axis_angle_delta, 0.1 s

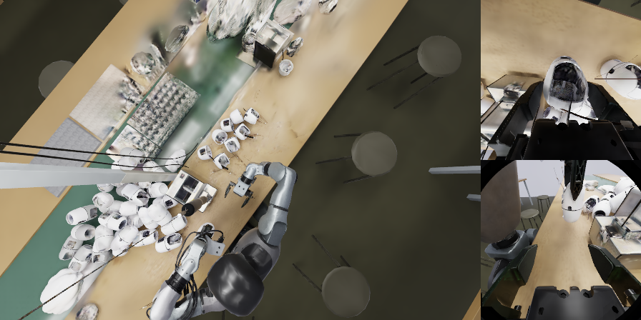R 154 -106 98, -13 95 -30, 99 12 -7, 81. L 164 79 129, -1 1 -100, -22 97 1, 67. Camera 202 -209 997, 5 -7 -100, -79 -61 0

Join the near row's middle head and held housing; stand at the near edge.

right rotation: 0.88 -0.27 0.40 0.1; gripper: 8.2
left position: 0.1 0.6 -2.5; rotation: 0.08 -0.17 0.98 3.5; gripper: 2.6
